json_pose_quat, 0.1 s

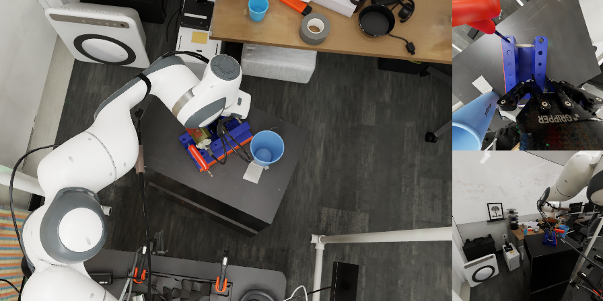R 590 23 66, -12 13 -98, 74 67 0, 25. Camera 244 -86 1257, 23 4 -97, 16 -99 0
{"arm": {"position": [0.590, 0.023, 0.066], "rotation": [0.080, -0.404, -0.910, -0.037], "gripper": 0.025}}

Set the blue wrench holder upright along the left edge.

{"arm": {"position": [0.590, 0.023, 0.085], "rotation": [0.083, -0.404, -0.910, -0.035], "gripper": 0.000}}
